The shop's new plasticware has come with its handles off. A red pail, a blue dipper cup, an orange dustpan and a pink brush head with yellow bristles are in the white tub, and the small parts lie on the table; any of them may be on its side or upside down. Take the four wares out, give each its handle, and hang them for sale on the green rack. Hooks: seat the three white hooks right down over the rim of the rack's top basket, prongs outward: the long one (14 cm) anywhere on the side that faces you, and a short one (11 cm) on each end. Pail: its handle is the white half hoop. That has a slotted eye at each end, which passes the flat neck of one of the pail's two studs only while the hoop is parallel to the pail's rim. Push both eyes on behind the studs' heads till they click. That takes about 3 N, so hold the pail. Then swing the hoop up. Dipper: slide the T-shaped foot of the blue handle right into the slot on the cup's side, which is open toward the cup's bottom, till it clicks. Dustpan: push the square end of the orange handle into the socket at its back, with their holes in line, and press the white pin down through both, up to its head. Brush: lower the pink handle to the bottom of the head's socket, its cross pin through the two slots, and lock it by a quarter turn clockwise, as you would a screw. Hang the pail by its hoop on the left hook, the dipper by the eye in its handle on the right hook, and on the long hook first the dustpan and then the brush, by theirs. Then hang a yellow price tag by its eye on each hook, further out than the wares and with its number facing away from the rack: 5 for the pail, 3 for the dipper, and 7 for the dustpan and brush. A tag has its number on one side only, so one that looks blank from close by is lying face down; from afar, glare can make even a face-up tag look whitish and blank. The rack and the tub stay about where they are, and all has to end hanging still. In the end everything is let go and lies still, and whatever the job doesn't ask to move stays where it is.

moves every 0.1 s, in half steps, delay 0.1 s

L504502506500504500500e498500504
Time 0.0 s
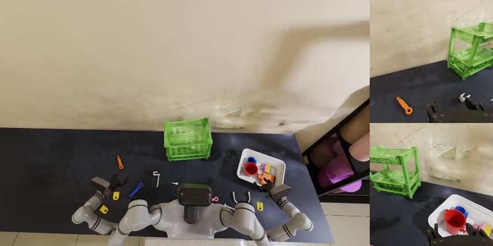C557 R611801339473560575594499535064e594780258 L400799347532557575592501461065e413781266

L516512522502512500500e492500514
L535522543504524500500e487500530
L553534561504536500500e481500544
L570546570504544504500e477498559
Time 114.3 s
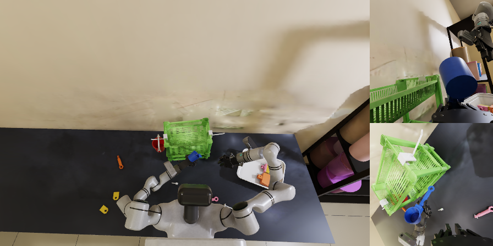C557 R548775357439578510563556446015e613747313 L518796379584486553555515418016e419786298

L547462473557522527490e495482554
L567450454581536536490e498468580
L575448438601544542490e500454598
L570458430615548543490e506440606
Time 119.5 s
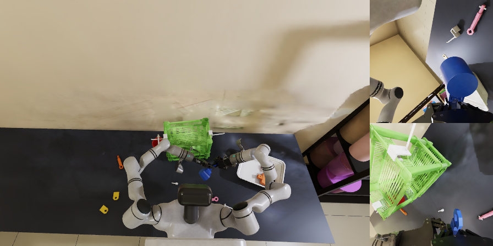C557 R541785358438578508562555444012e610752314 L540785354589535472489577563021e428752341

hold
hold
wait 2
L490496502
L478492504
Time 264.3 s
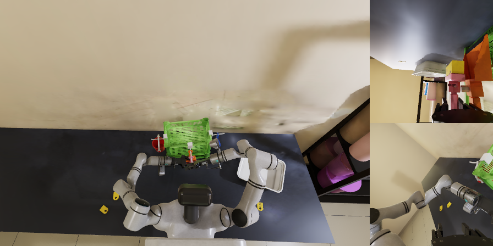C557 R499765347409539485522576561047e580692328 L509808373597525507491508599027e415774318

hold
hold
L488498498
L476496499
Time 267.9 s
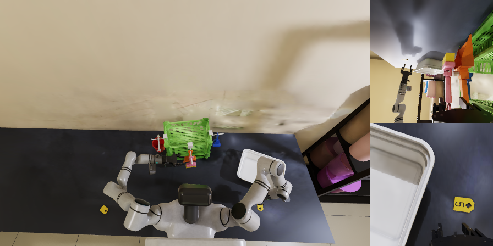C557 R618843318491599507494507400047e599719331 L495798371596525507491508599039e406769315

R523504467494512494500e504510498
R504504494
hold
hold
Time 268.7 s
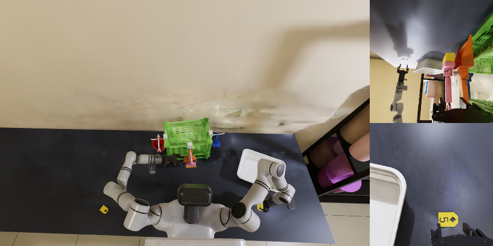C557 R624846311496600502486502401056e600723331 L495798371596525507491508599039e406769315

R500526498
R496528496
R496530498
R498530498
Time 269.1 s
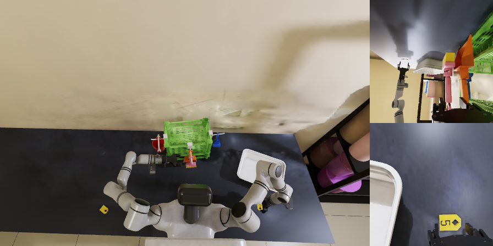C557 R624851312495600501485500401063e600728331 L495798371596525507491508599039e406769315

R498530498
R500522496
R500516496
R500510498
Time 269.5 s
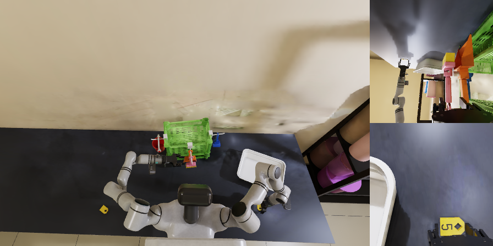C557 R623856312495600501486500401063e601732331 L495798371596525507491508599039e406769315

R498506498
R500502498500500500494
R500502498500500500494
R500502500500500500495
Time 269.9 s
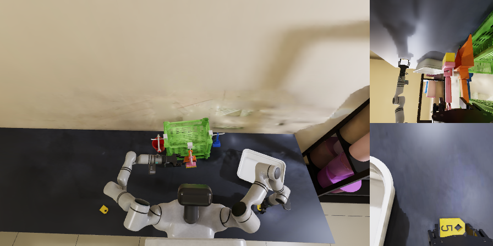C557 R623857311495600501486500401062e601733331 L495798371596525507491508599039e406769315

R500498502
hold
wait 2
R502498502500500500460
R502500502500500500460
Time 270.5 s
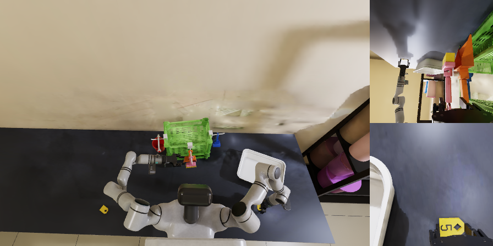C557 R623857311495600501485500401055e601733331 L495798371596525507491508599039e406769315

R500500500500500500460
R500500500500500500460
R500500500500500500460
R500484500
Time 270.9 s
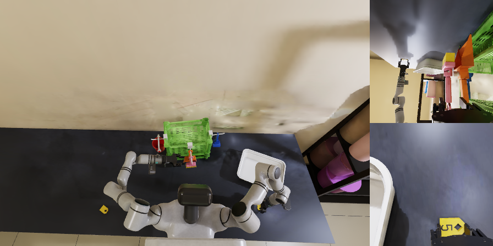C557 R623857311495600500485500401052e601733331 L495798371596525507491508599039e406769315

R500470500
R500450502
R500438504
R500432506
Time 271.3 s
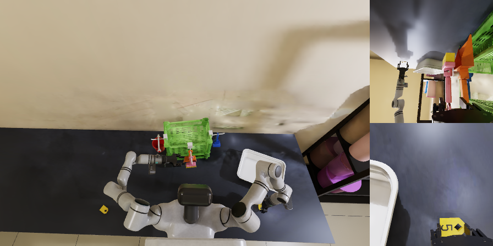C557 R623849311495600500485499401052e600727331 L495798371596525507491508599040e406769315

R500432506
R498458506
R498486506
hold
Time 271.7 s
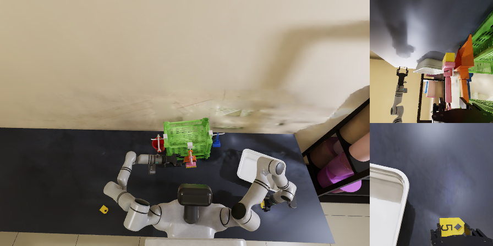C557 R624839311496600500485500401052e598718331 L495798371596525507491508599040e406769315

hold
hold
L492506488506502502500e496504490
L473524459520508508500e485512460
L452544427536514517500e476518429
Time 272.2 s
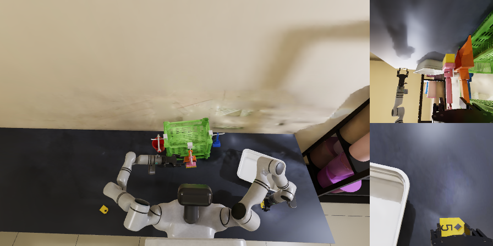C557 R623839311495600501486500401052e598718331 L493799369596526507492503600040e405770312

L436556415545514525500e472520409
L436554423541512525500e478514408
L455538449526508519500e487508436
L479516476510502508500e495502472
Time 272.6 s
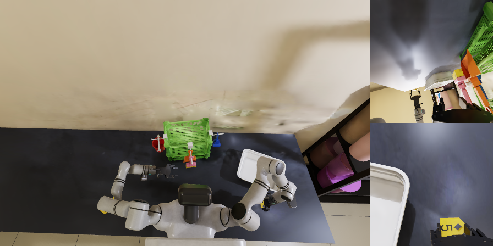C557 R623839311495600501485500401052e598718331 L482809355592539507504475597040e400773298

L496502494
hold
hold
hold
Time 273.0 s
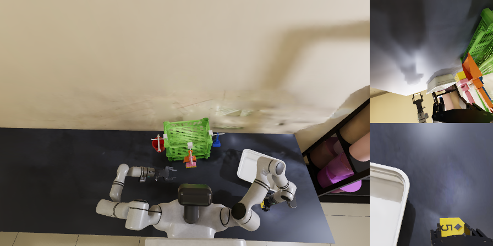C557 R623839311495600501485500401052e598718331 L481810353591541508504472596040e400773294

R492504508502502502490e500500500
R469512529506508506490e496502502
R433524558510518514490e492504508
R398530582512528520490e484508512
R366530599515534528490e480508516
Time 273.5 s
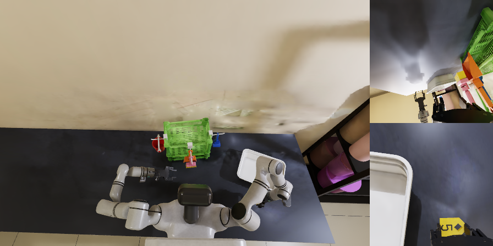C557 R617841317491599505478503403052e597718332 L481810353591541508504472596040e400773294

R336524608513542536490e476510517
R314512606509546542490e472512519
R294498599503548548490e468512521
R282482585495550552490e466512519
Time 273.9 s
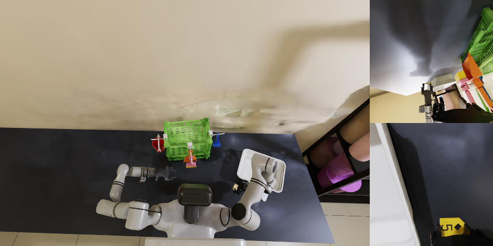C557 R578845342467592522444500417052e592720335 L481810353591541508504472596040e400773294

R276464569487548554490e466510519
R279450549479544556490e466510517
R289438529473540555490e466510517
R306430510469534553490e466510515
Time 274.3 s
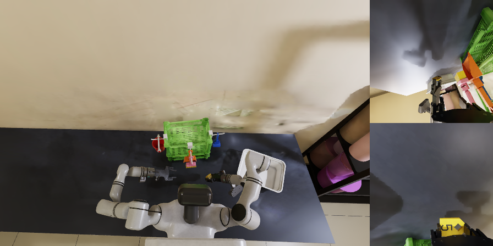C557 R538838356445578530426470440052e587722339 L481810353591541508504472596040e400773294

R328428498467530547490e468510513
R354432489469522541490e474510511
R384440483471516533490e478508508
R418456482477512523490e482506506
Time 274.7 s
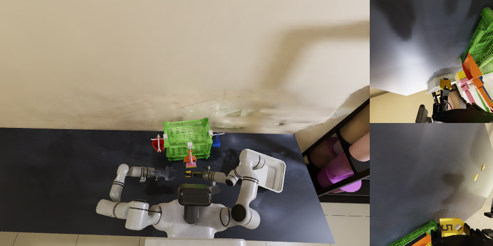C557 R501822357426561529432434468052e581723341 L481810353591541508504472596040e400773294

R452474487486506514490e488504504
R482494492494502506490e494504502
R496500496
hold
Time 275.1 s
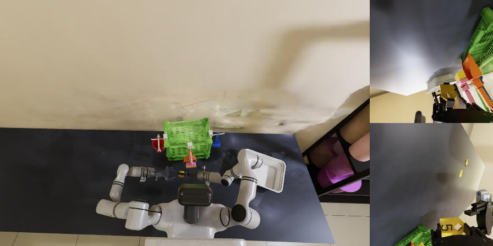C557 R490816355421555527439423479052e578724342 L481810353591541508504472596040e400773294

hold
hold
hold
L508504502502500500515
L516506504504502500515
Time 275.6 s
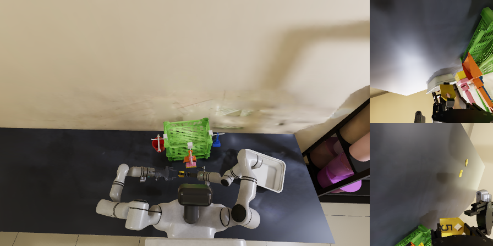C557 R490816355421555527439423479052e578724342 L481810353591541508504472596042e400773294

L518508502504502502510
L516508504504500502500
L514506504
L512506502
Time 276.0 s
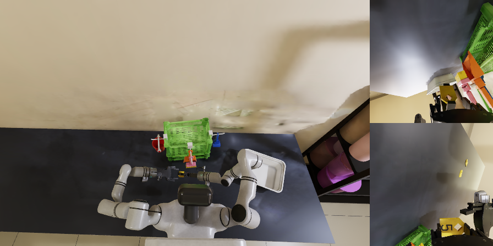C557 R490816355421555527439423479052e578724342 L484812353591541508505469595054e401774295

L512506502
L512506502
L512504502
L510504502
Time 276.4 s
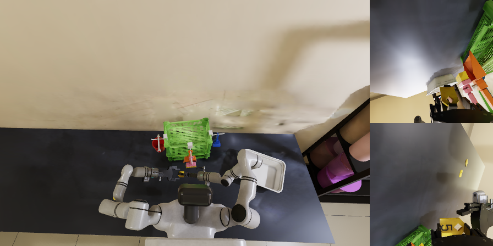C557 R490816355421555527439423479052e578724342 L486813353591541509505469595054e402775295

L510504502
L510504502
L510504502
L510504502
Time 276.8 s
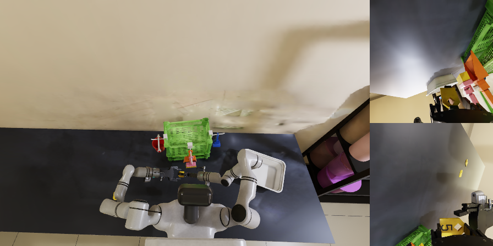C557 R490816355421555527439423480052e578724342 L488814354591541509505469595054e403776295

L510504502
L510504502
L506502500
L506502500
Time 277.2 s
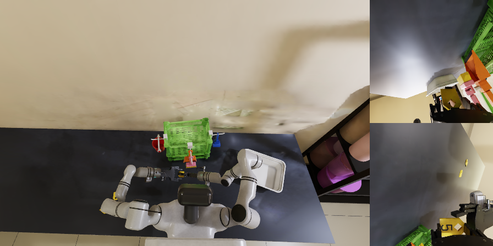C557 R490816355421555527439423480052e578724342 L490815354591541509505469595054e404777296

L508504502
L506502502
L502500502500500500460
L500500500500500500460
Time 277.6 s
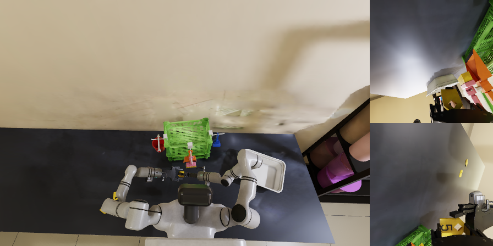C557 R490816355421555527439423480052e578724342 L491815354591541509505469595048e404777296

L500500500500500500460
L500500502500500500464
L500500502500500500464
L500500502500500500464
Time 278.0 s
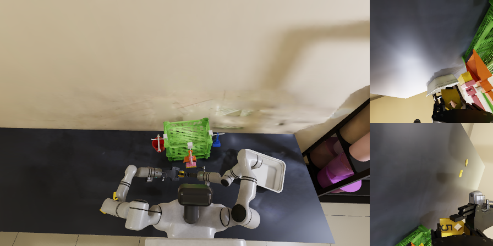C557 R490816355421555527439423480052e578724342 L491815354591541509505469595037e404777296

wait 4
R498500500500500500514
R498500500500500500512
R500500500500500500511
hold
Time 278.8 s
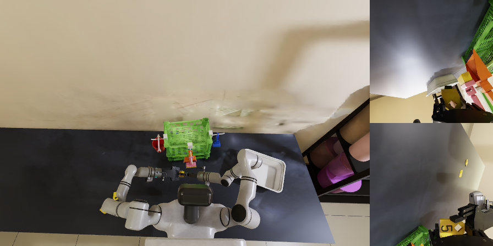C557 R490816355421555527439423480061e578724342 L491815354591541509505469595037e405777296

hold
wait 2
R522484494
R544468487
R548468491
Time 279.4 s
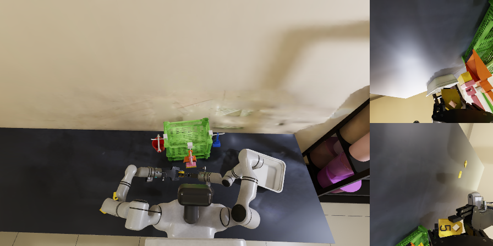C557 R492814353421555526440423479063e580723341 L491815354591541509505469595037e405777296

R540474495
R524486497
R510496502
hold
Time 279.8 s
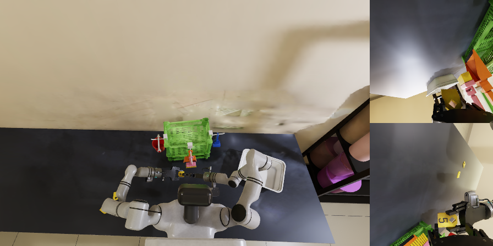C557 R498810352421555527439423479063e586718338 L491815354591541509505469595037e405777296

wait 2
L500502498502504502490e500498504
L500506492508512506490e496494514
L496510484516524512490e493486526
L490514478524534517490e489476540
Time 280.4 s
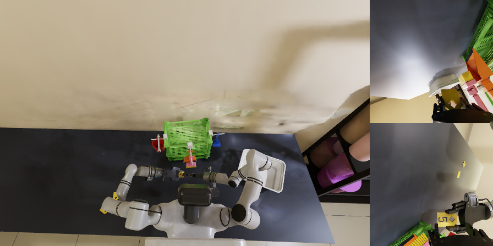C557 R499810352421555527439423479063e586718338 L491816353590543505512465593037e404776298

L484516478531544523490e487466550
L472518479537552527490e487458562
L458518485541560529490e490448568
L444516493543566531490e494438572
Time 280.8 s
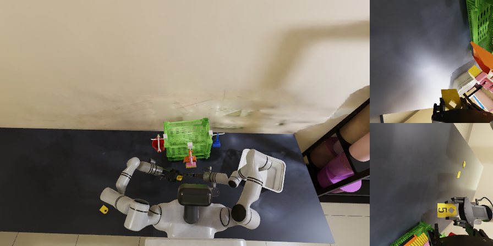C557 R499810352421555527439423480063e586718338 L487819348581558488547449572037e402769309

L432506506545570531490e498430574
L418496518545572533490e502420570
L409484530543572535490e507414566
L403470542541570535490e513408560
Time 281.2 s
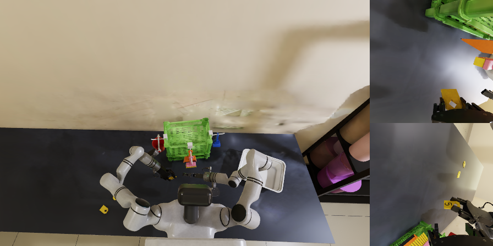C557 R499810352421555527439423480063e587718338 L473820349555580475583448520037e403755323

L401454552537568533490e517406552
L401440560535566533490e521404544
L409426562531560533490e523406533
L417416558527554531490e525412523
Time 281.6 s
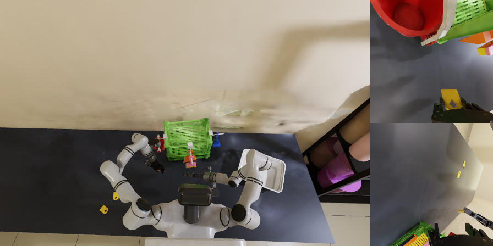C557 R499810352421555527439423480063e587718338 L453811359523595478589471464037e406737333

L425412552523548529490e522418515
L435414545519540526490e520426508
L447420537514532522490e520436504
L459432529510526518490e516450502
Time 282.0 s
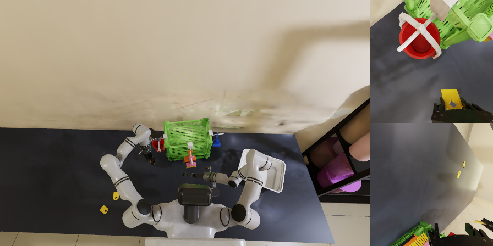C557 R499810352421555527439423480063e587718338 L439795369498599489574494433037e410722336

L470448519506518514490e512464500
L482468510504510508490e506478498
L492486504e502490498
L496496500
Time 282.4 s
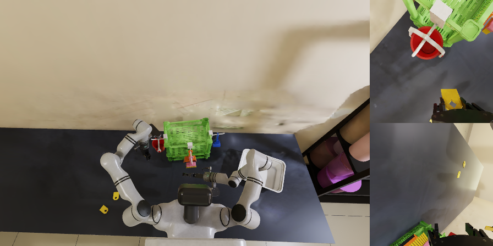C557 R499810352421555527439423480063e587718338 L435786373490599494566502425037e412715336

hold
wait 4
L496504506502504504490e506502504
L493516526504514514490e522506513
L491528554509528528490e545510529
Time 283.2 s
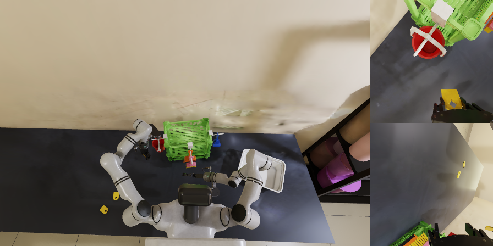C557 R499810352421555527439423480063e587718338 L433786374486599496564505423037e414715337

L496530578513542538490e565512537
L502520596517552544490e577514536
L510506604519554548490e581514532
L520492600517552548490e581512526
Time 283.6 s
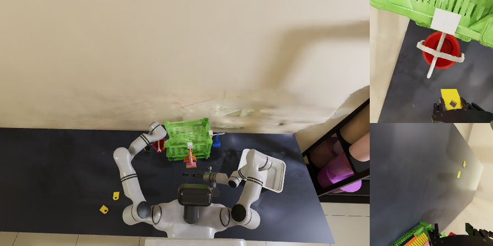C557 R499810352421555527439423480063e587718338 L431791390460591513533528410037e425717343

L528484581513544540490e568508516
L525486553509530524490e542504509
L514494522504512510490e516502504
L504498504
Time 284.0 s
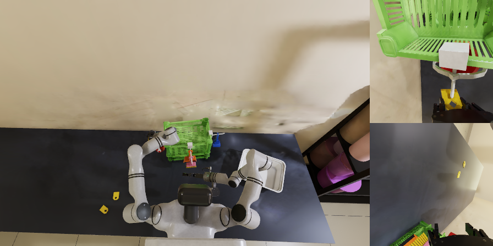C557 R499810352421555527439423480063e587718338 L435788404446578533501540408037e437718346

hold
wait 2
L504502502500498496490
L508502504500496494490
L508502502500496494490
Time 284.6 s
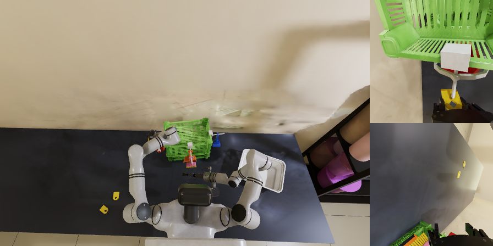C557 R499810352421555527439423480063e587718338 L435788405446578533502540408037e438718346

L510504502
L512504502
L514506502
L512506500
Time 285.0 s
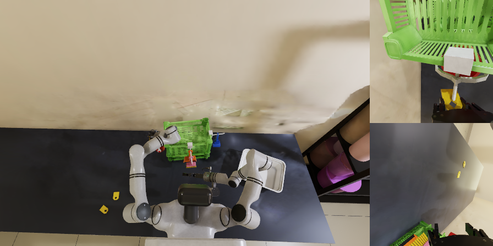C557 R499810352421555527439423480063e587718338 L436788405447579532504540408037e439719347

L510504500
L510504502
L510506502
L506504502
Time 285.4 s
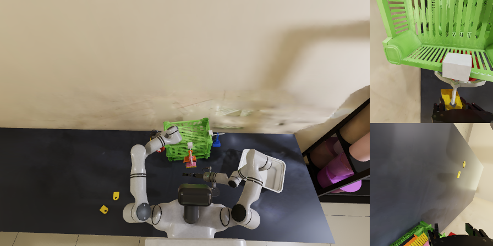C557 R499810352421555527439423480063e587718338 L438789405447579532504540408037e440719347

hold
hold
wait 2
L508504500
L514506502498500500490
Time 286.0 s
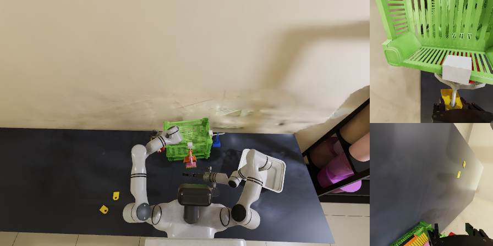C557 R499810352421555527439423480063e587718338 L439789405447579532504540408037e441720347

L518506502
L516504500
L516504500
L514504500
